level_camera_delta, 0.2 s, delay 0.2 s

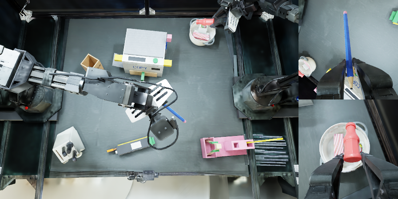R 277 798 554, -62 76 17, 25 -1 97, 27. L 39 656 161, 41 90 10, -75 40 -52, 10. Camera 906, 0 97 25, 100 0 0

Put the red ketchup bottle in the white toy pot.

R501525496498499500485 L500500500500500500490
